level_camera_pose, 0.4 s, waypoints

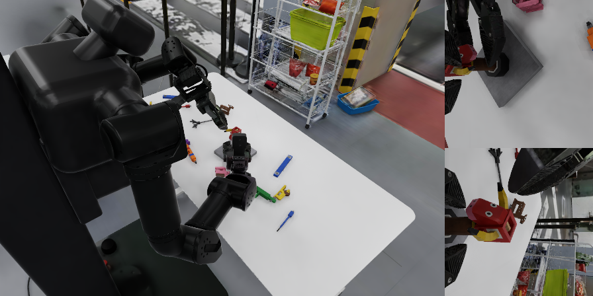R 65 860 940, 1 26 97, 100 0 -1, 44. L 23 782 953, 52 85 7, -8 -3 100, 18. Camera 924, 1 69 73, 100 -1 0
R516715485501526597600500499044 L506696488552585507492497600018

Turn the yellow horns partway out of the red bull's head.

R516715485501526597600500499000 L508700488552585507492497600016
